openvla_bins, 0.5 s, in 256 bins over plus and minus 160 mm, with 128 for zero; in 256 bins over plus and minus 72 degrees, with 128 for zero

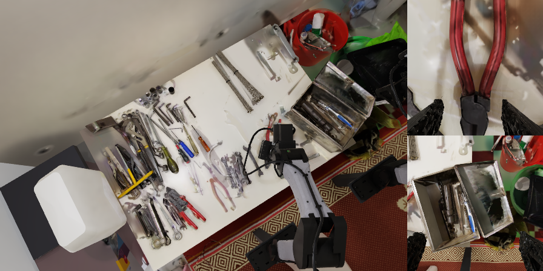R 535 -146 768, -24 -18 95, 84 -52 12, 94. L 250 56 1007, 3 -4 100, 98 21 -2, 58. Camera 1032, 0 -19 -98

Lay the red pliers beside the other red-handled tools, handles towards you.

128 128 128 128 128 128 255 128 127 128 128 128 128 157
